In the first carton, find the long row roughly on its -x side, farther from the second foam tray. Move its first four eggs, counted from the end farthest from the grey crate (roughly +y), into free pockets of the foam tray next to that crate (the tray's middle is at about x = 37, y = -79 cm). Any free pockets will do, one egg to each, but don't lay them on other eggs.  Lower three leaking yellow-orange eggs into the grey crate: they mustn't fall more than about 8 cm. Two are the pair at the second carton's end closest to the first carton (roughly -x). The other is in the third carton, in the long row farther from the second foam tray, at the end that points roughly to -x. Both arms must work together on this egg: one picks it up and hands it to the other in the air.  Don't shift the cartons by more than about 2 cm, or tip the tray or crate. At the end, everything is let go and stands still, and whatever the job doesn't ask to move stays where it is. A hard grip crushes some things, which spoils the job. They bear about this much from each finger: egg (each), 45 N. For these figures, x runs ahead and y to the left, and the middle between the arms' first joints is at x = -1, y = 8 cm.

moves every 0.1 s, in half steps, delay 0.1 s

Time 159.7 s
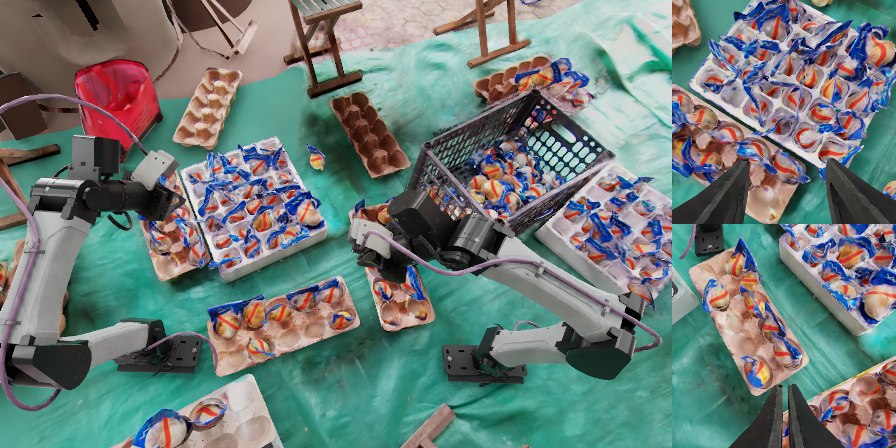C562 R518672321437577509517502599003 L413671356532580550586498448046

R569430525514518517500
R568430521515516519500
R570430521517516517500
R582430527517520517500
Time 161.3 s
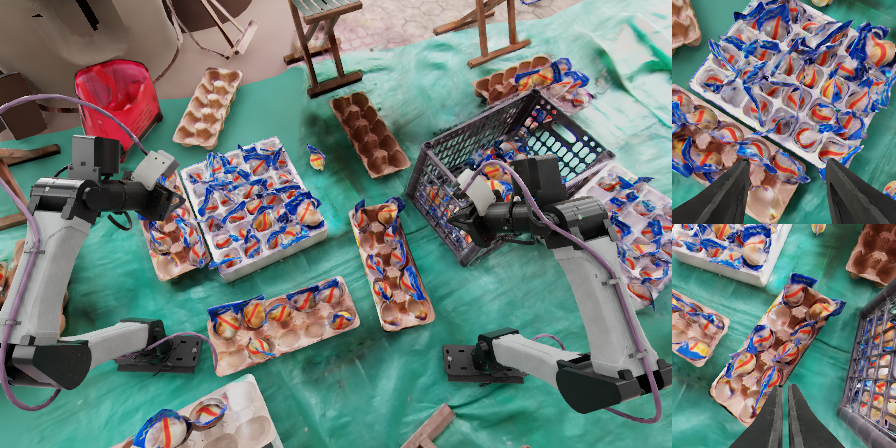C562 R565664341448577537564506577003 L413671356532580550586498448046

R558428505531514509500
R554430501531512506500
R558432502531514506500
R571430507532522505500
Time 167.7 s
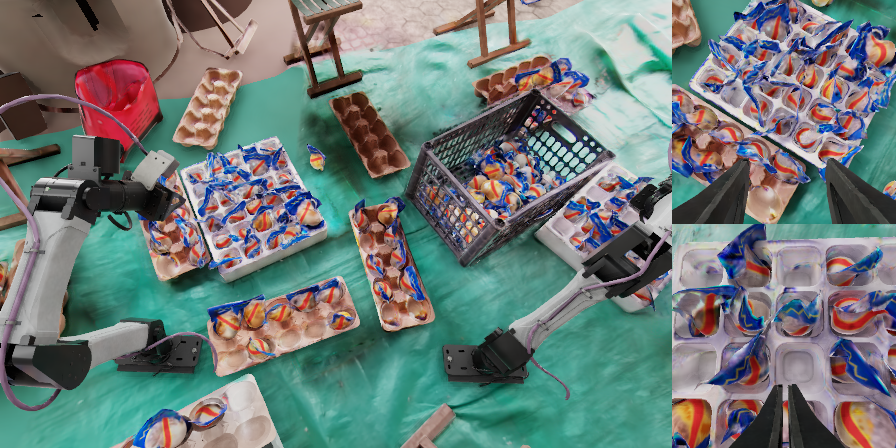C562 R717709376543580541568502427003 L413671356532580550586498448046

R535408510517506475500
R535410510517506475500
R535410510517506475500
R532414510516504476500
R523426509514504480500
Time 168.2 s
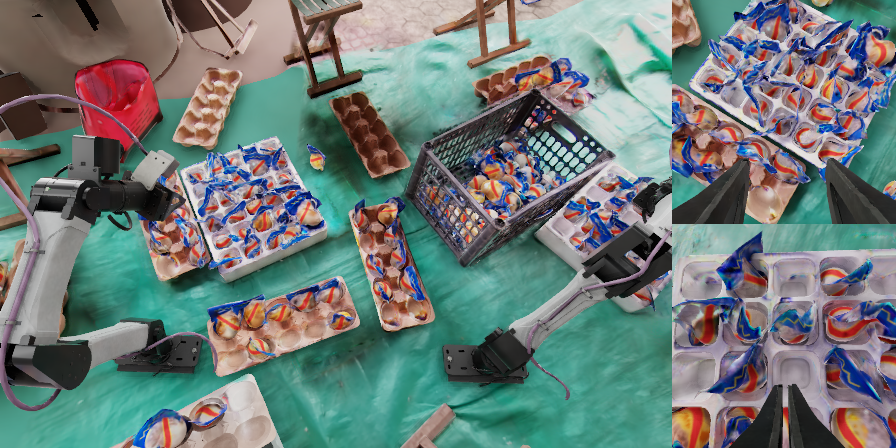C562 R719707376545579542567501426003 L413671356532580550586498448046

R513442504510502485500
R503456503506500492500
R497470500503500494500
R496488499
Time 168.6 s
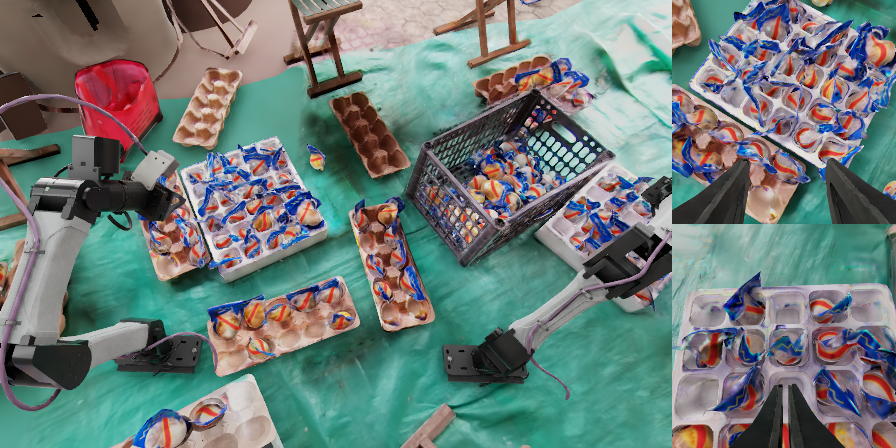C562 R722699378553572546566500425003 L413671356532580550586498448046

R496502499
R494510500
R494512500
R494512500
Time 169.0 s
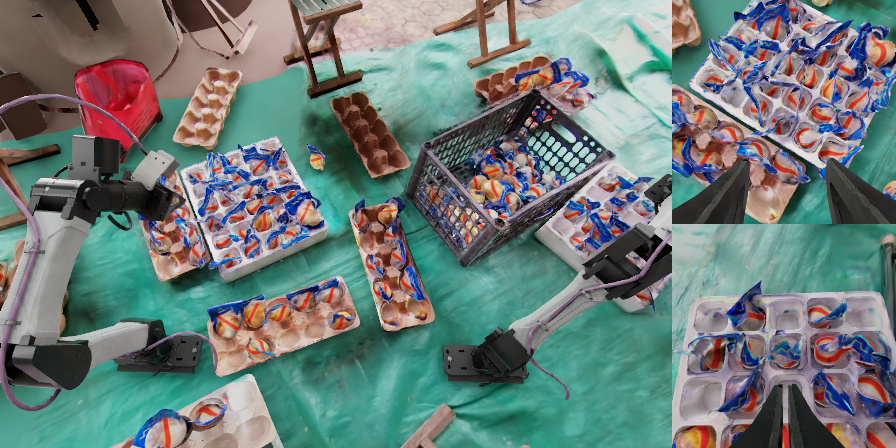C562 R723697377554571546565500424003 L413671356532580550586498448046

R496512499
R496512499
R496512499
R499510499
R499506499
hold
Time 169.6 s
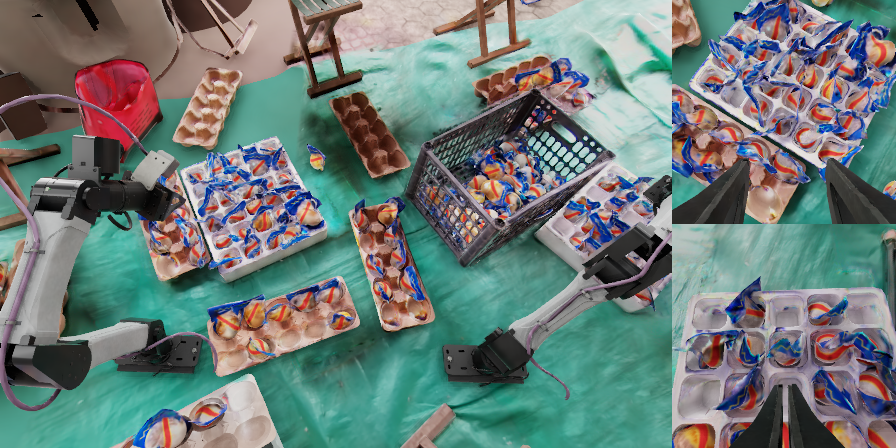C562 R722698377553571546565500424003 L413671356532580550586498448046

hold
R472492491499494501506
R445484484497492503506
R439474484497490503505
R438448491503488497506
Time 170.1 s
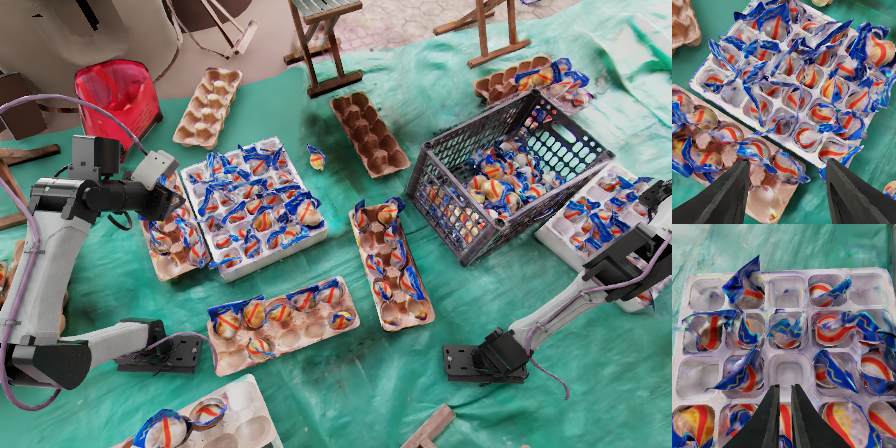C562 R719701374550575543565500424007 L413671356532580550586498448046

R429446496503484497506
R415462493500482500500
R411466495499480501506
R410468493499480501505
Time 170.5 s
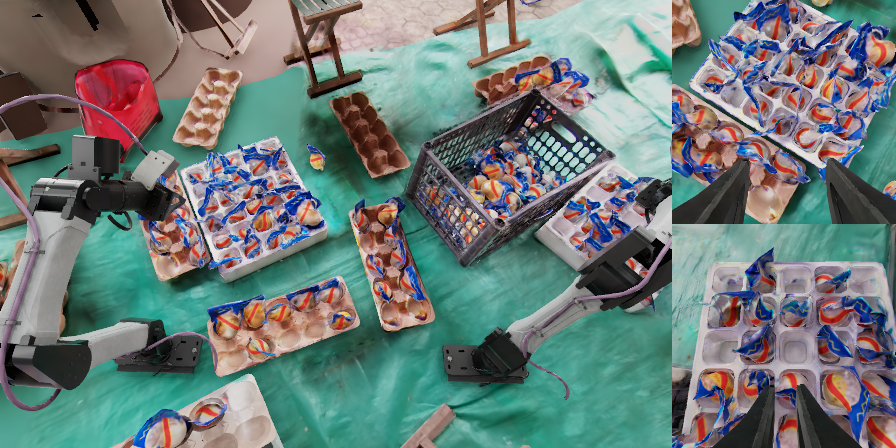C562 R707693370549575545569499427014 L413671356532580550586498448046

R411470492497480503500
R410472490497480503506
R408476489496478504506
R407480487494478506500
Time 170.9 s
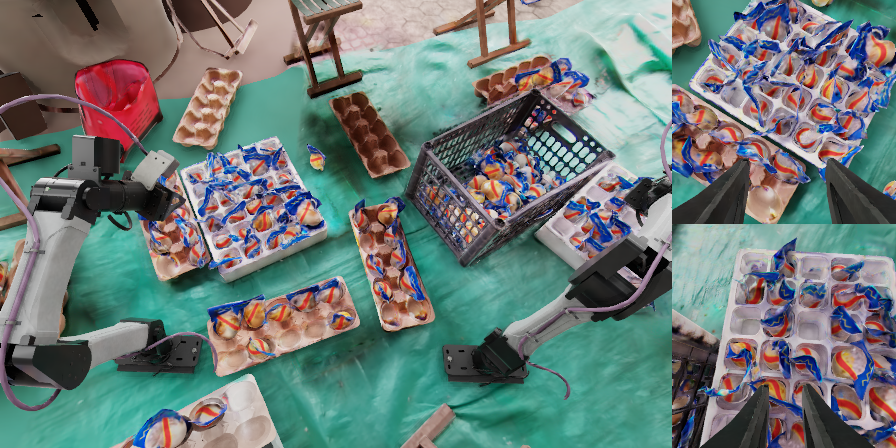C562 R694687367546575547574498432022 L413671356532580550586498448046

R405482486494478506505
R403484486494480506505
R403486483493480507500
R404486485493480507505
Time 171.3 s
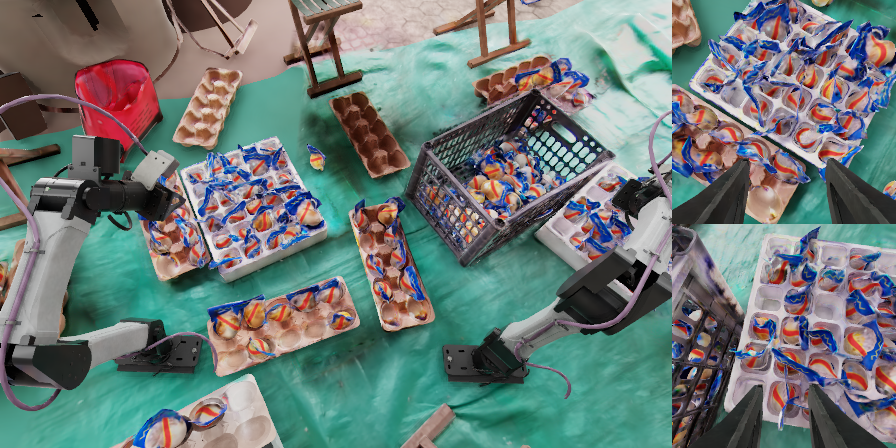C562 R681682363541577549579497438028 L413671356532580550586498448046

R404486482493478507505
R406492480493480507500
R404492479491478508505
R403494480491478508505
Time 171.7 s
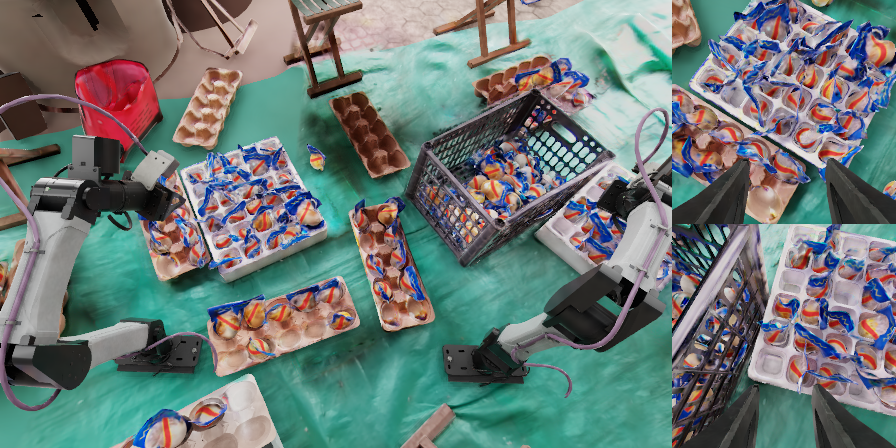C562 R667678360537578551583497445033 L413671356532580550586498448046

R404494479491478508500
R401498479491478508500
R401498476490480507500
R403498477489480508500
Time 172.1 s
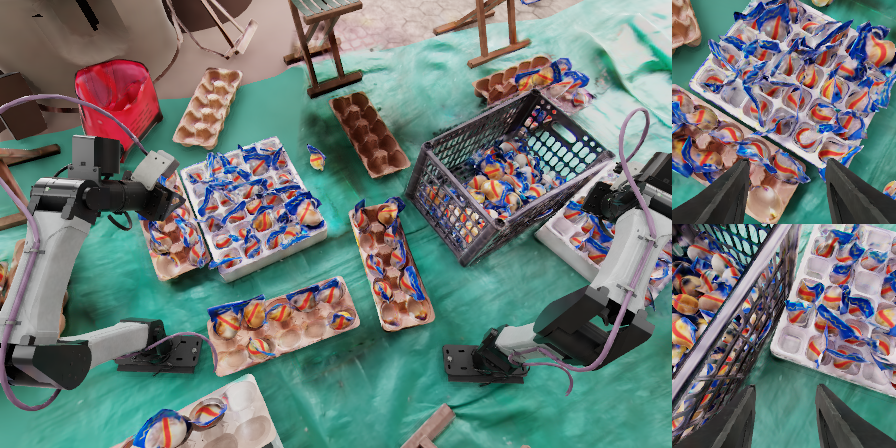C562 R654674357531579552588496453037 L413671356532580550586498448046

R406500475487480507508
R408502472487482507508
R410504470487482507500
R411506469487484507500
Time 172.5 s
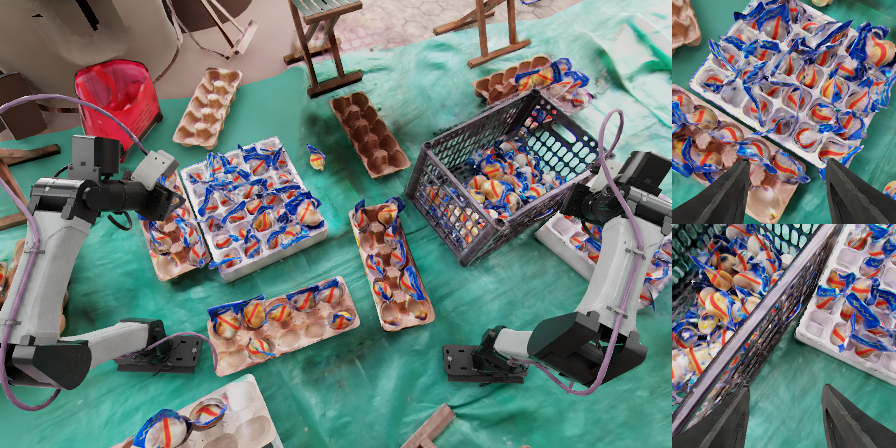C562 R639671354524581554593496464044 L413671356532580550586498448046

R411506469486484505500
R413508471486486505500
R413512468486486505505
R414512466484486504505
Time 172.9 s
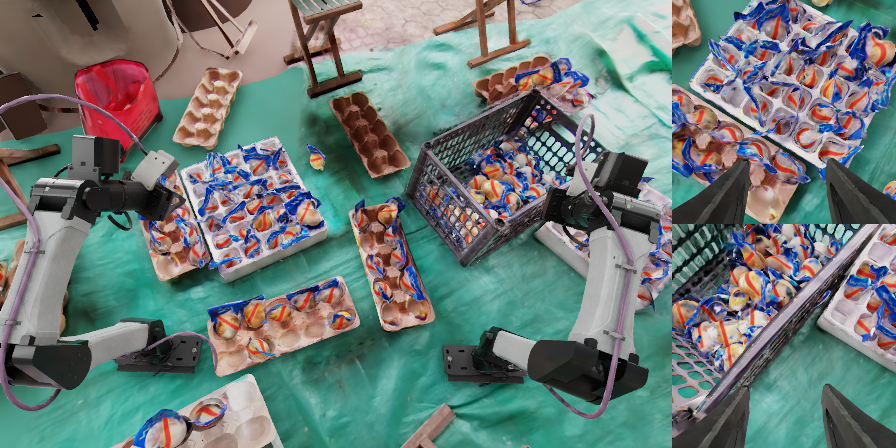C562 R624669351517583554597496475045 L413671356532580550586498448046

R417514466484486504500
R418516468486484503500
R420518469484486501500
R421520468486486500500
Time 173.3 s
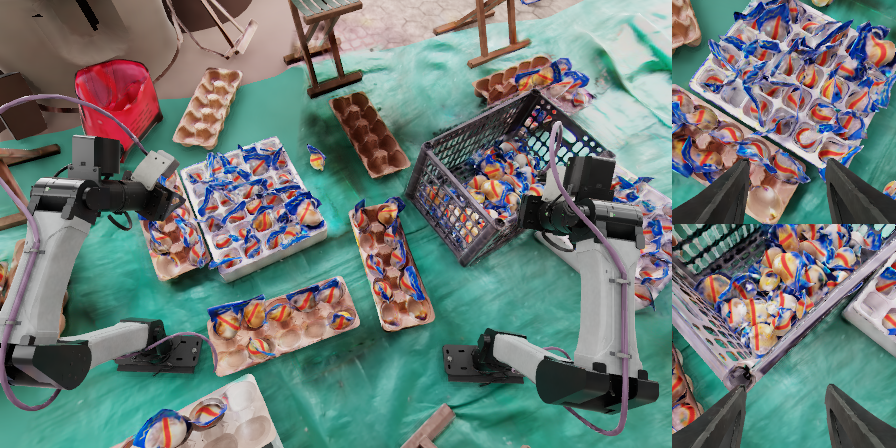C562 R609669346510585552599496487049 L413671356532580550586498448046

R421522468486486500500
R426526466487486498500
R427526468487488498500
R428528466489488497500
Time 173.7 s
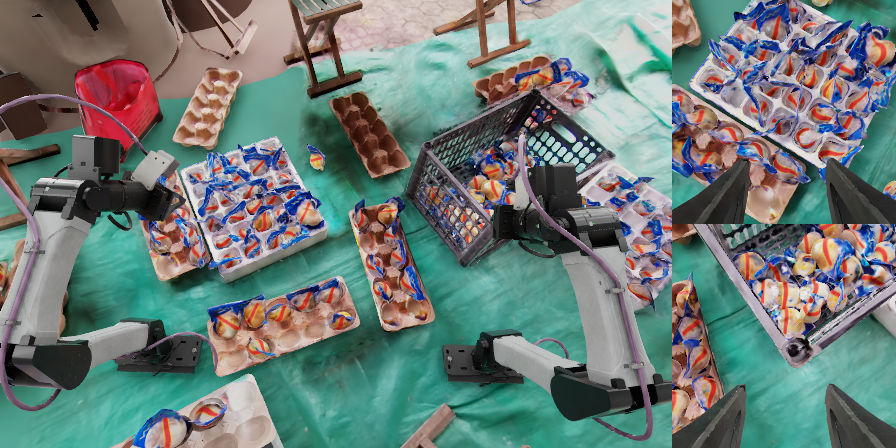C562 R595671342504587550600496501049 L413671356532580550586498448046

R428526466490490498500
R430528468492490497500
R431526467493490496500
R431528469493492496500
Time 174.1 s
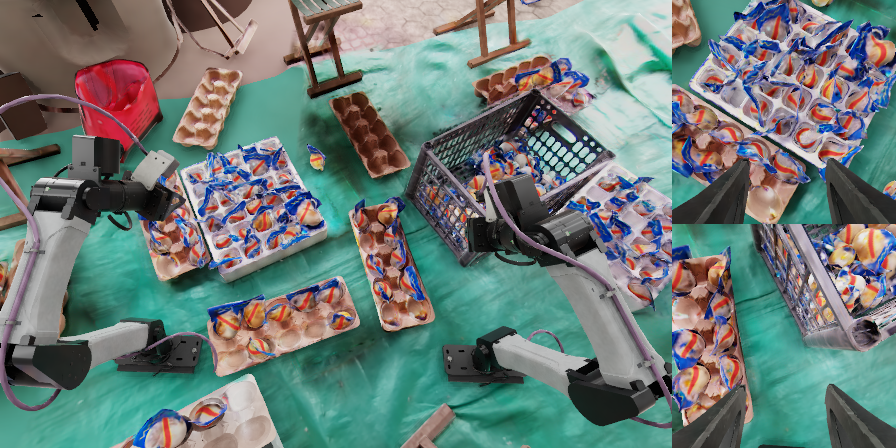C562 R581673337497588547599496513049 L413671356532580550586498448046

R434528469493492496500
R433530471494492494500
R431534472494492494500
R430534474496492493500
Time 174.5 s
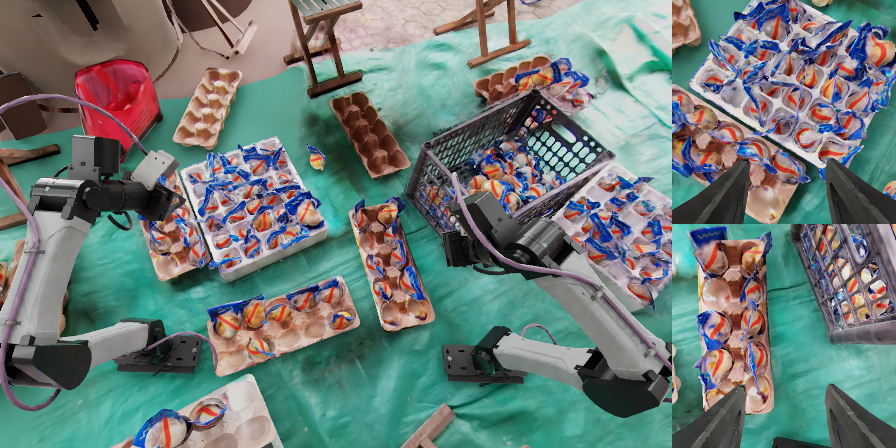C562 R568676331492589546597496524049 L413671356532580550586498448046

R428532475496492493500
R425530478497492494500
R425530478499492496500
R423528478501492496500
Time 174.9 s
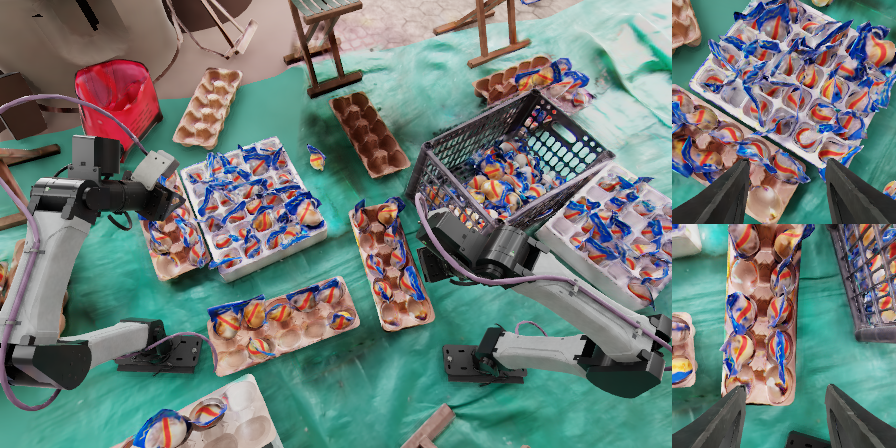C562 R557680326490590543594495533049 L413671356532580550586498448046

R420528478503490497500
R418528476503490497500
R418528476503490497500
R415526476504488499500
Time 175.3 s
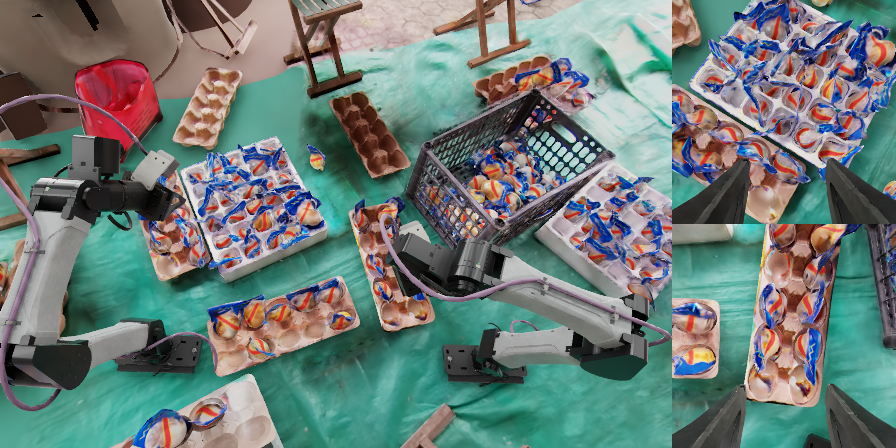C562 R544685320487590541591494542049 L413671356532580550586498448046

R414522478503488500500
R411518478504488501500
R410516476506488503500
R410518473506486503500
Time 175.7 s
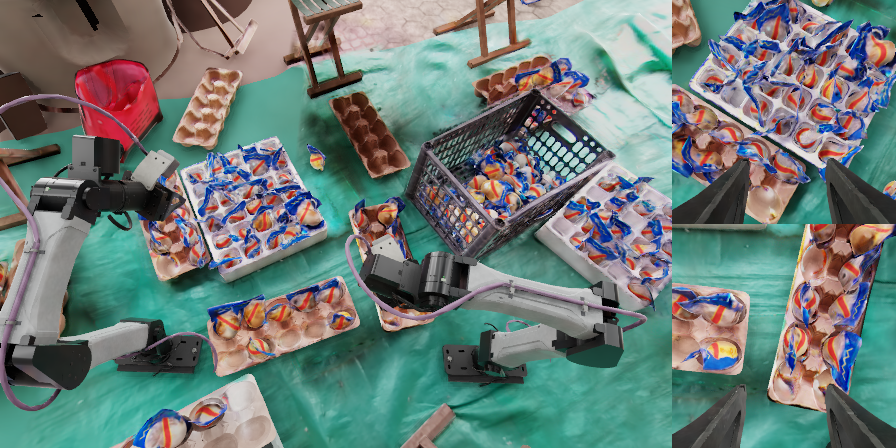C562 R533689315485591539587493549049 L413671356532580550586498448046

R410520473504486501500
R408520475504486501500
R408520472504486501500
R410522470504484501500
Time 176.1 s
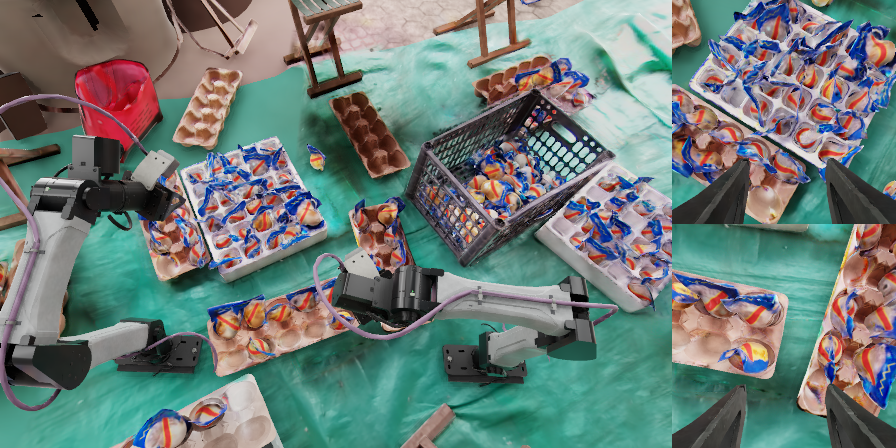C562 R519693309480590538581494558049 L413671356532580550586498448046

R408524469506484500500
R410524470506484500500
R408526469506482500500
R410528468504482499500
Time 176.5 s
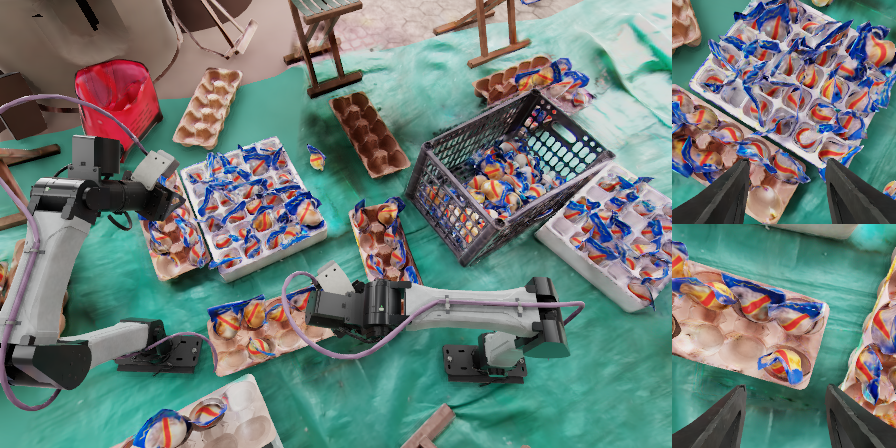C562 R507696304476590537577495563049 L413671356532580550586498448046

R411528466504480499500
R410530465504480499500
R413534462504480499500
R413534462504480499500
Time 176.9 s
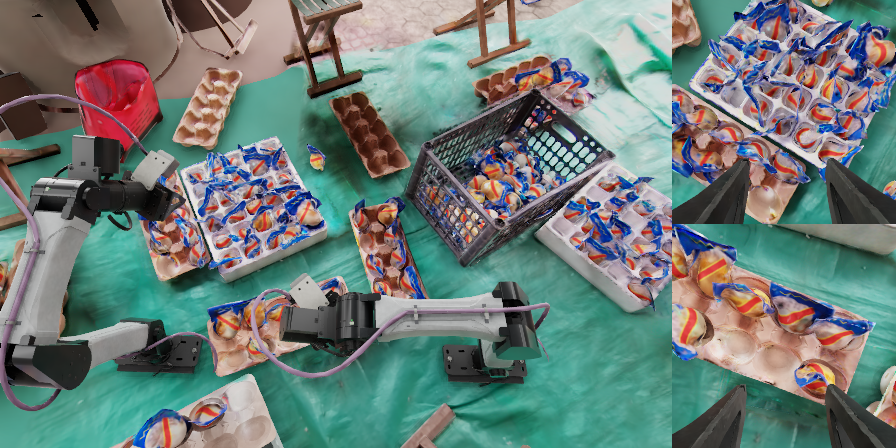C562 R494699299472589535572495570049 L413671356532580550586498448046

R411536461503478497500
R411536461503478497500
R417536461503480497500
R441534468501484496500
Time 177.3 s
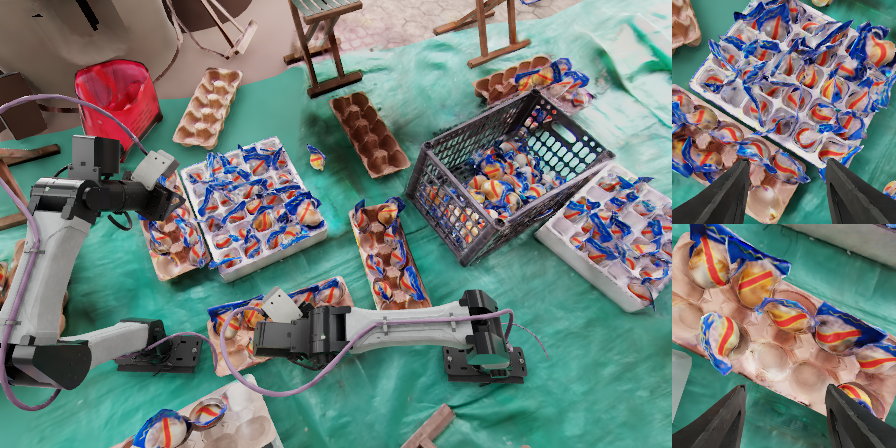C562 R481702294468589534565495576049 L413671356532580550586498448046

R451532470501484496500
R458530474500486494500
R455530474501486496500
R462534473500488494500
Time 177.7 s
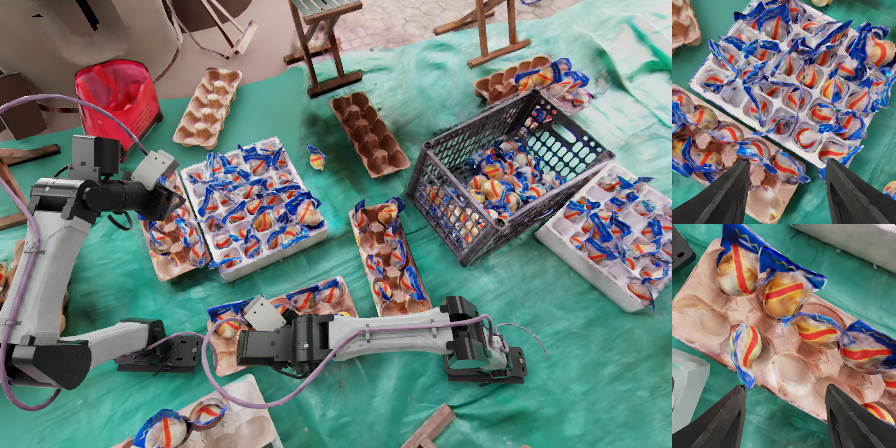C562 R472704291465588532560495580049 L413671356532580550586498448046

R472536474500488492500
R476532478500490492500
R479530481500490492500
R482532481500492492500
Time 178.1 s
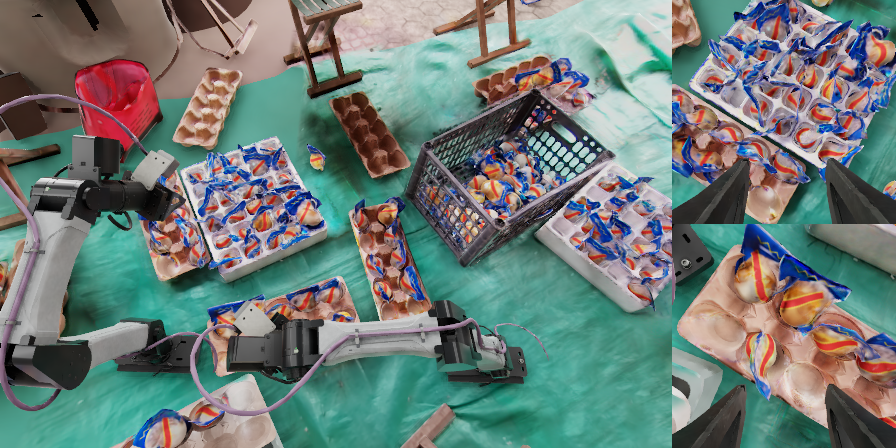C562 R467706289463587531557495582049 L413671356532580550586498448046

R483534480500492492500
R486536480500492492500
R490534481502492490500
R495532486500494492500
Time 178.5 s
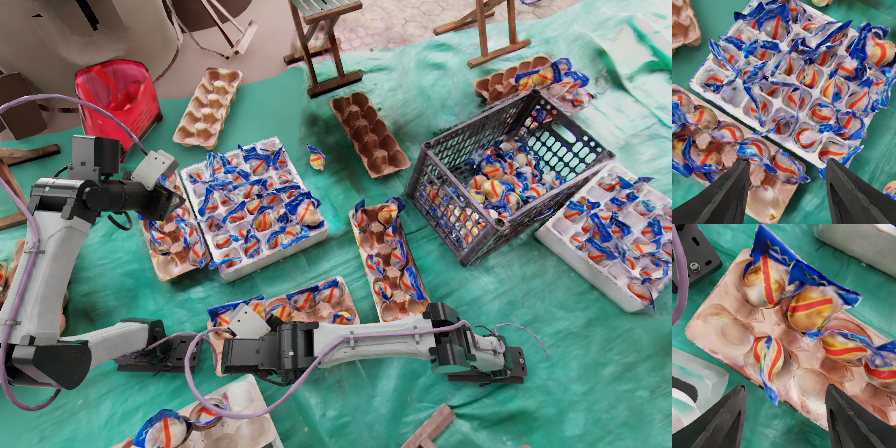C562 R465706288462587531556495583049 L413671356532580550586498448046

R496528487500494492500
R497528489500494492500
R497530489500494492500
R497530489500496492500
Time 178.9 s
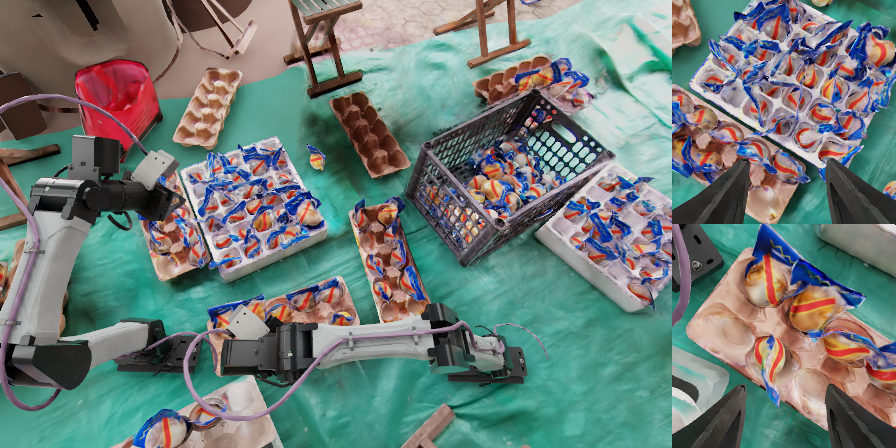C562 R464707287462587531555495583049 L413671356532580550586498448046

R499526490500496492500
R500518492500498494500
R501506496
hold
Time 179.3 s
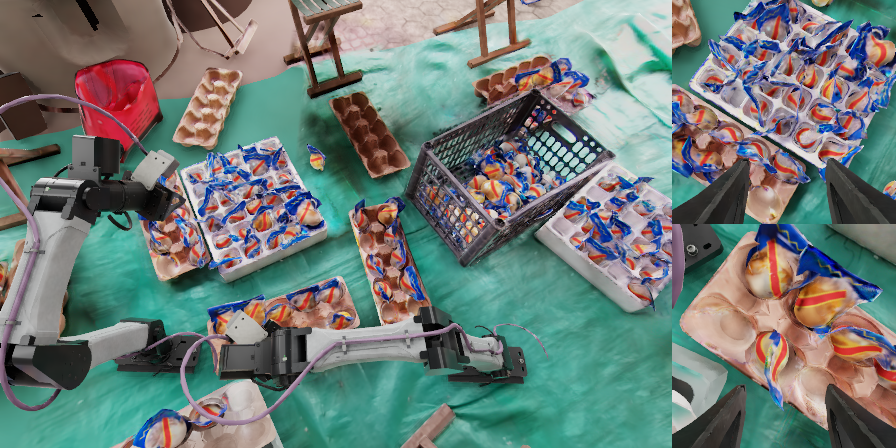C562 R464711286465589530553493584049 L413671356532580550586498448046

R499496501
R499496501
hold
hold
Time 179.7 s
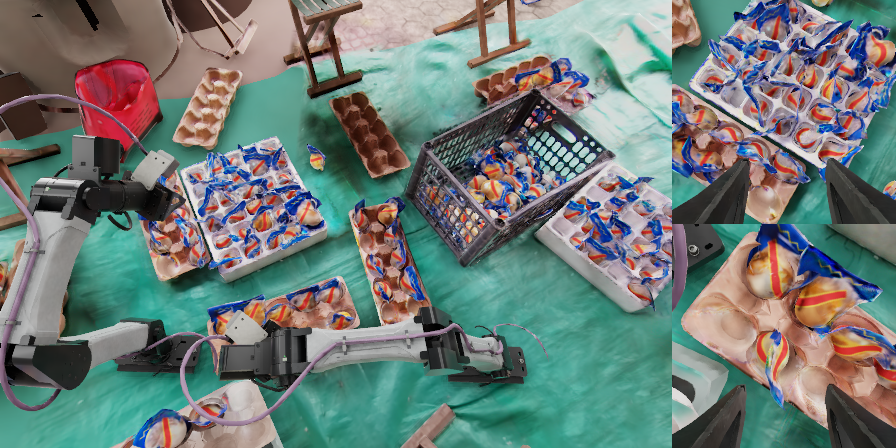C562 R464710286465589530553493584049 L413671356532580550586498448046

hold
R499508499503496509500
R496516496505492520500
R493522493509486530495
R478498488512482547495
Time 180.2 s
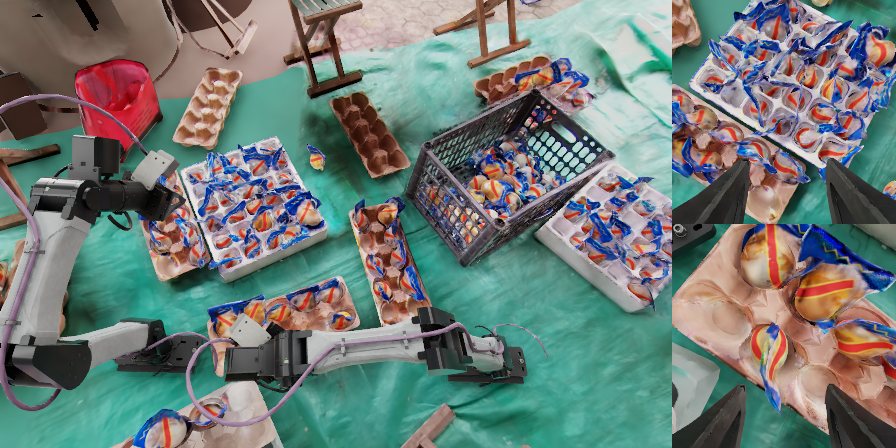C562 R467718285466589530551491585048 L413671356532580550586498448046

R455478491511482557489
R445470495509486558489
R445470501509490552492
R453472504508494540500
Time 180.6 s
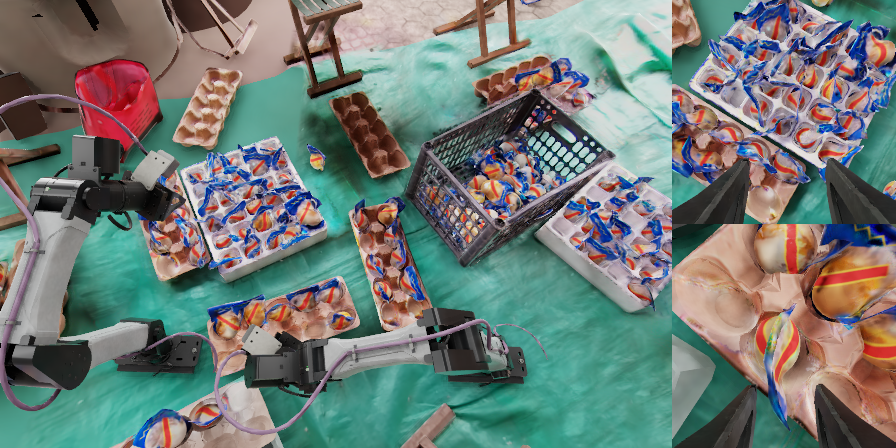C562 R466725284451582529544495590035 L413671356532580550586498448046

R463468505505496531500
R469466505504498524500
R479480507504500518500
R487492510504502513500
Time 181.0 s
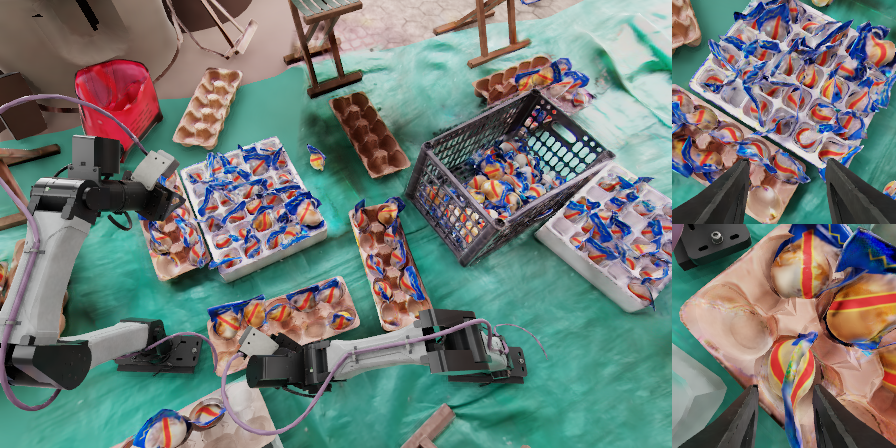C562 R462725283442577528542498591033 L413671356532580550586498448046

R491500511504502510500
R494506511503502509500
R497508511503502506495
R500508511503504503495
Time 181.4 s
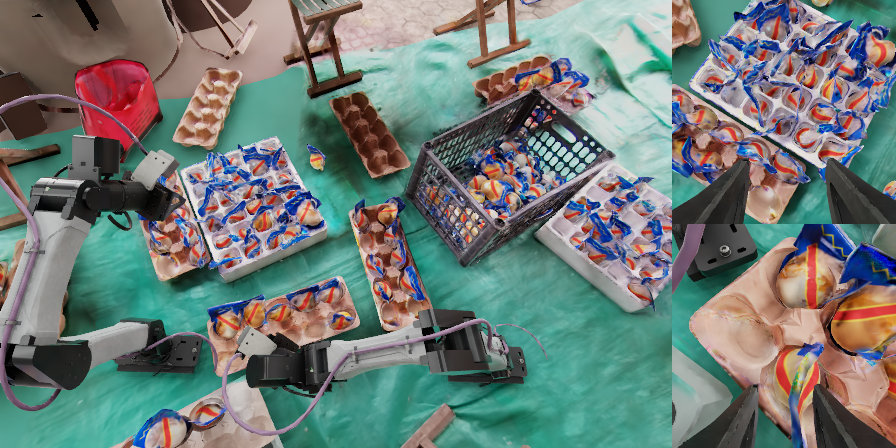C562 R460724283439574528541499591033 L413671356532580550586498448046

R500508511503504503490
R500508511503504503493
R500508511
R500506511
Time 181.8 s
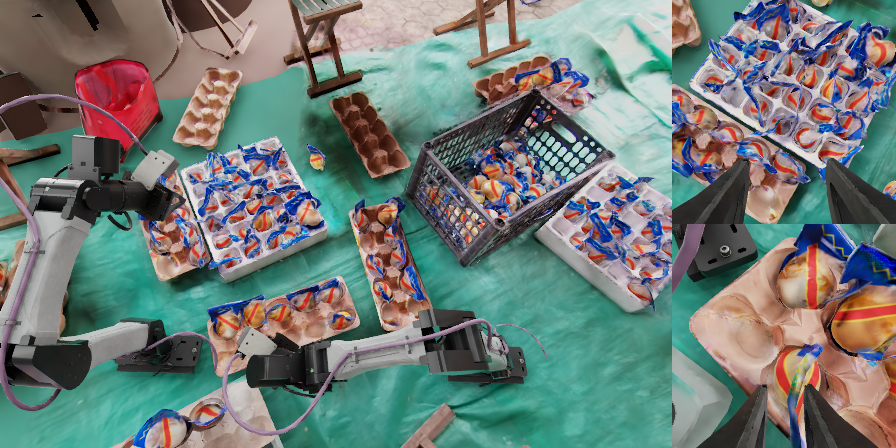C562 R460725283439574528541500591022 L413671356532580550586498448046

R501506510
R503506509
R500504506501502501495
R500502503500500500495
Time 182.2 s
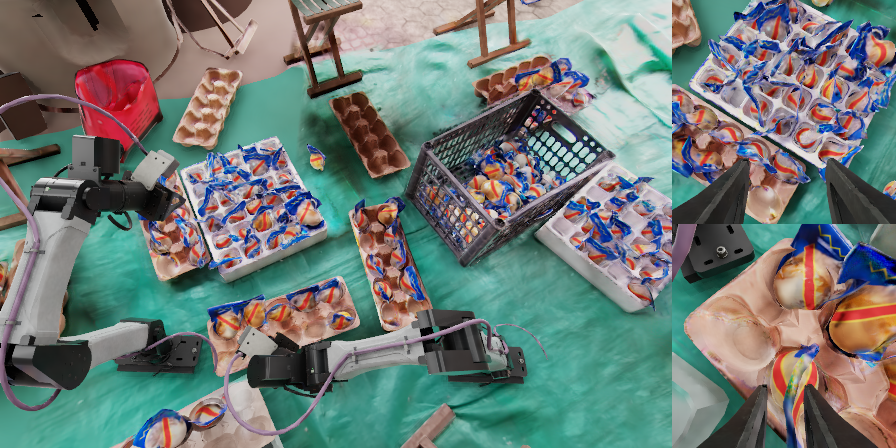C562 R460725284438573529542499591021 L413671356532580550586498448046

R500500500500500500490
R500500500500500500491
R500500500500500500493
hold
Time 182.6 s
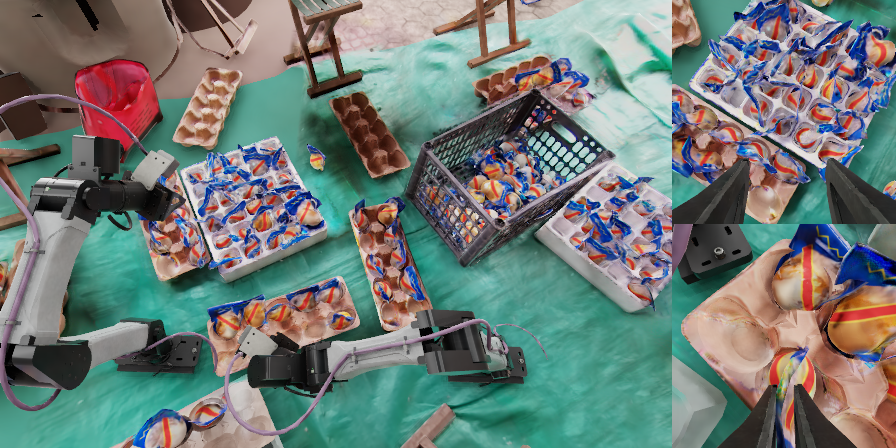C562 R460726284438573530543499590010 L413671356532580550586498448046

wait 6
R500486497
R500472497
R500450497
R500426497
R499400499
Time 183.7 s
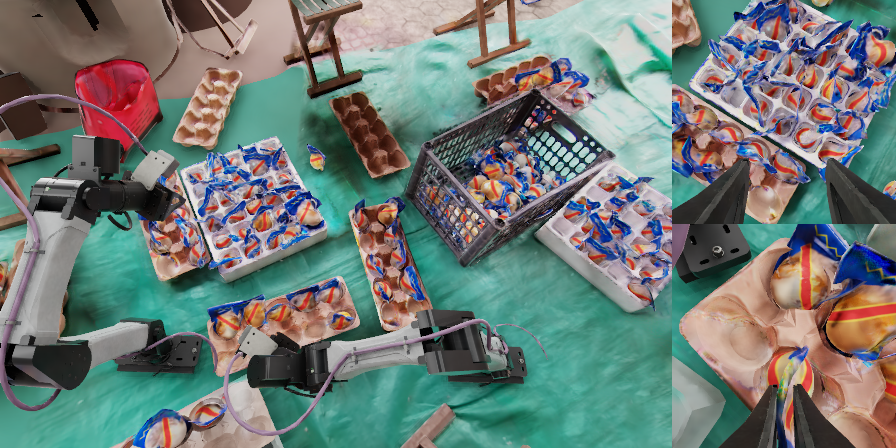C562 R460725284439574531543498590009 L413671356532580550586498448046

R496374499
R518346510497504506500
R541326522497510506500
R541354519498508507500
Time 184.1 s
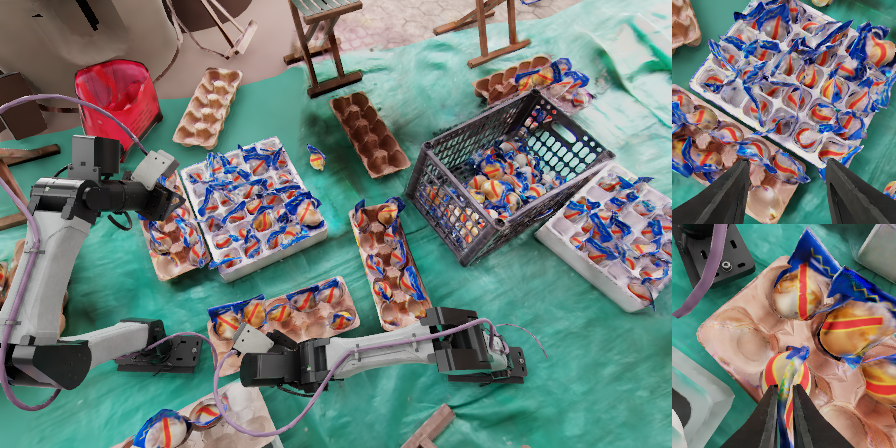C562 R461715284442575530542497591009 L413671356532580550586498448046

R563368536497516506500
R588388551497524500500
R602404559497526497500
R605410559499528499500
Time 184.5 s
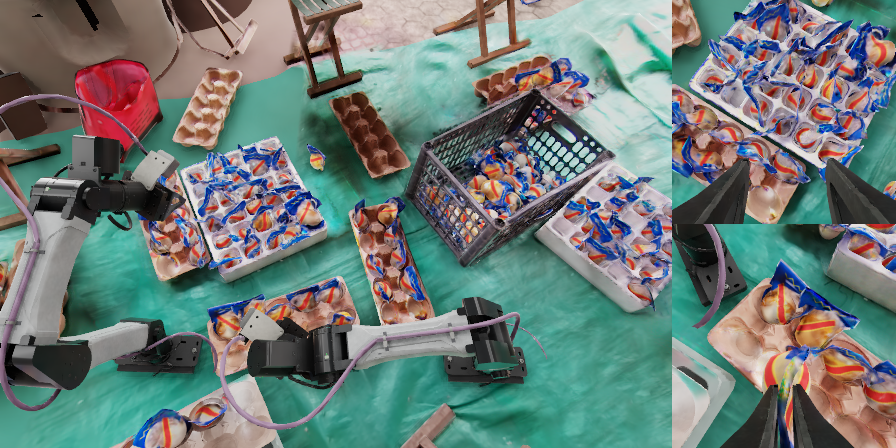C562 R468700288443576532547499588008 L413671356532580550586498448046

R601422555499526499500
R574444539499520499500
R574450539500520497500
R583450542500522497500
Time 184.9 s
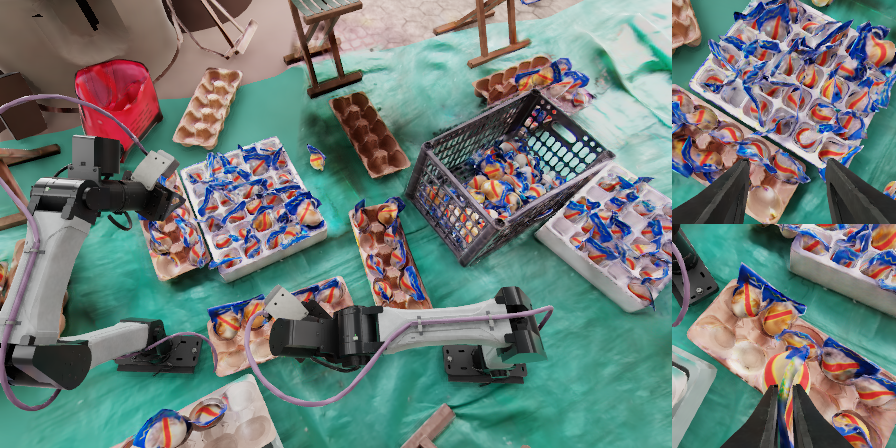C562 R480691294447577535555500583008 L413671356532580550586498448046

R595444549500524497500
R577442542501520501500
R577440542503522503500
R581448541501522501500
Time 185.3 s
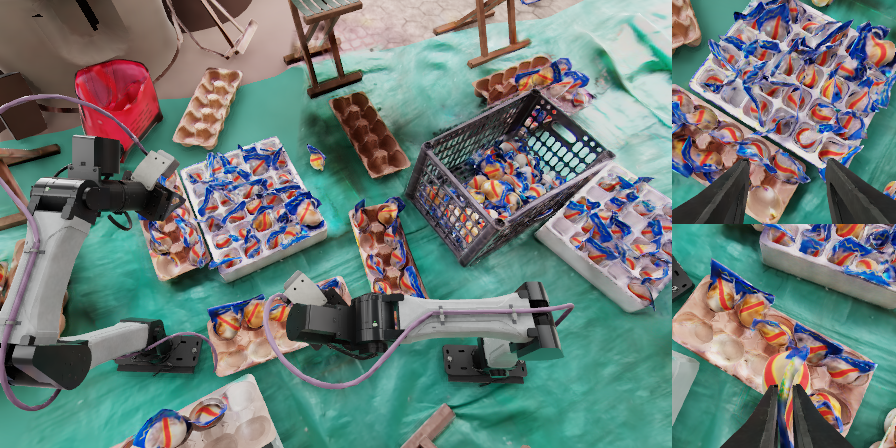C562 R489687299452579538562500579008 L413671356532580550586498448046

R596450547500524497500
R605446554500526497500
R607444552500526500500
R605448548499526499500
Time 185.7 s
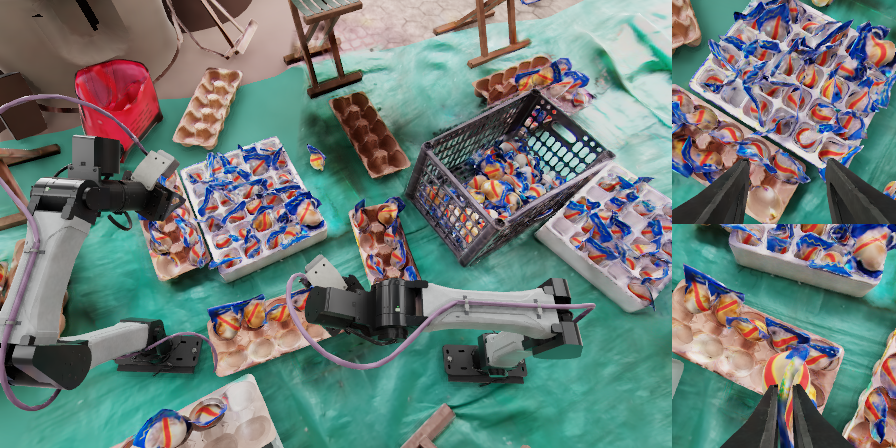C562 R498683305457581541568500573008 L413671356532580550586498448046

R605454545500526497500
R604456544499524496500
R605458542499524496500
R608458543500524497500
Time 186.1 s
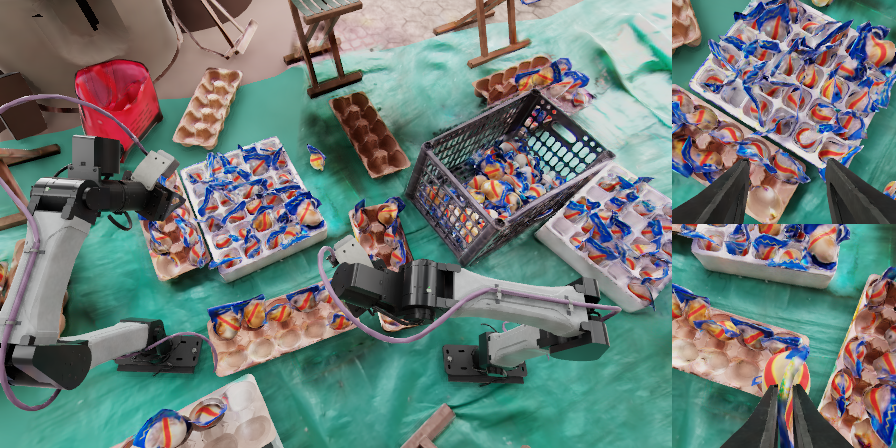C562 R512677313464582545577500564008 L413671356532580550586498448046

R608458537499524499500
R607460533499522499500
R606462531499522499500
R604464530497522497500
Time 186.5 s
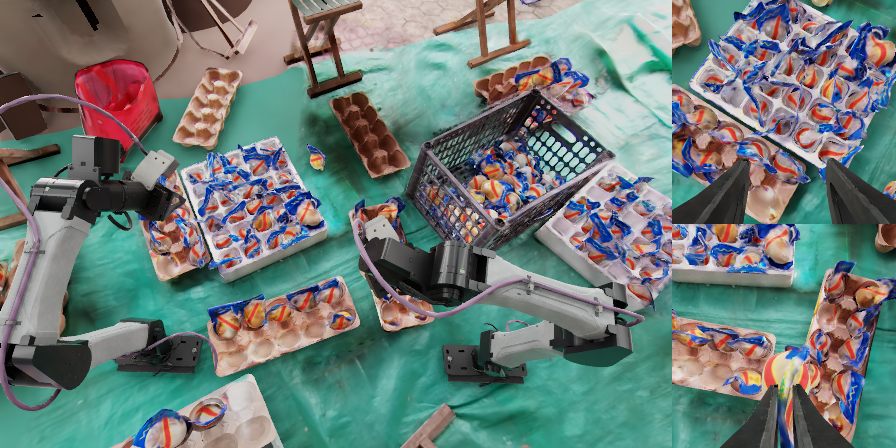C562 R524673320469582548584500555008 L413671356532580550586498448046

R604466527497522497500
R603464525499520499500
R603460523500520500500
R603456523501518501500
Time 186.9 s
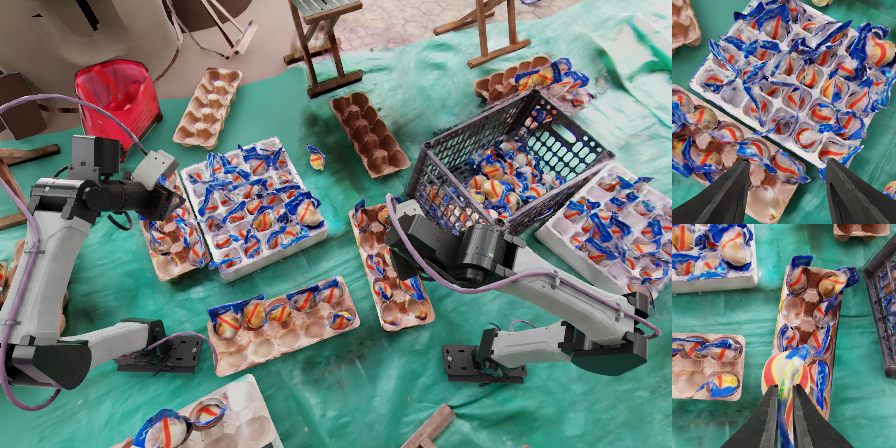C562 R539669327478584550591499542008 L413671356532580550586498448046

R602456521501518501500
R600454520503518503500
R596454518503516503500
R595454514506516503500
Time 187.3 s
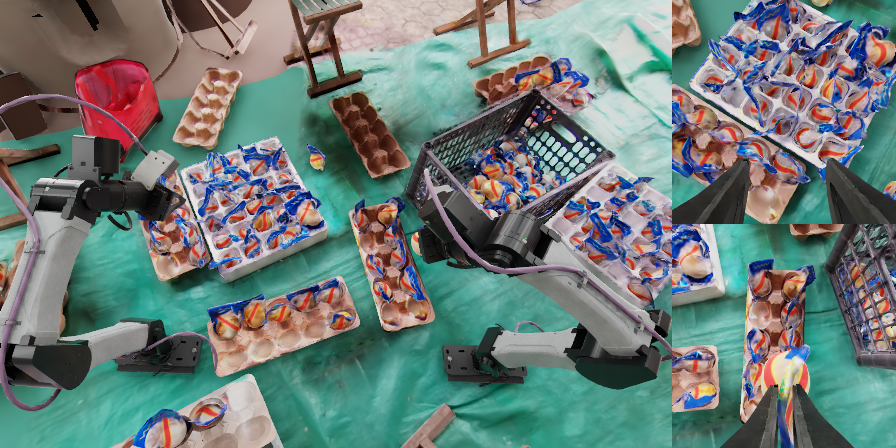C562 R554666333485584552596499529008 L413671356532580550586498448046

R596454513507516502500
R593456510508516503500
R593456510508518503500
R592456508511518503500
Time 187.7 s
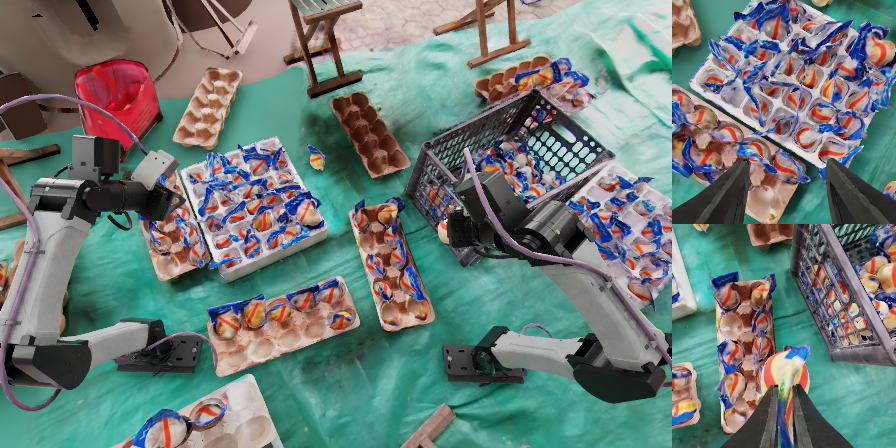C562 R566663338491583555598499518008 L413671356532580550586498448046

R589456508511518503500
R588458507513518502500
R586456505516516502500
R583458505518516502500
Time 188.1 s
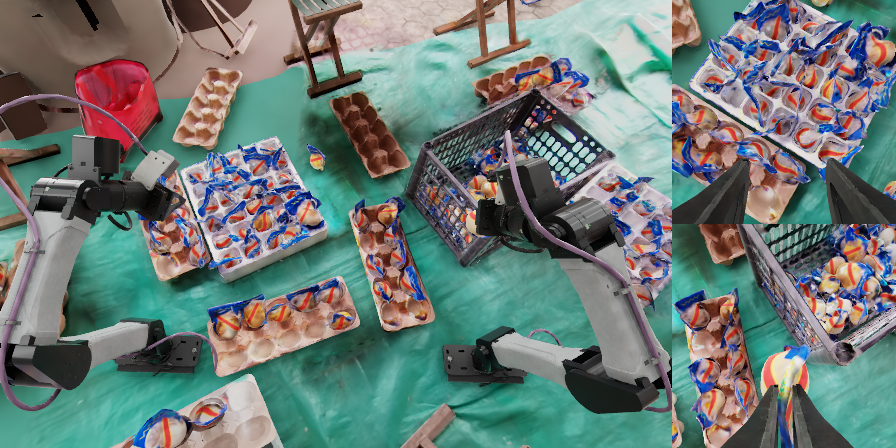C562 R583660342501582557600499501008 L413671356532580550586498448046

R582456510521516502500
R579460512521516502500
R579464515520514500500
R578472517518514499500
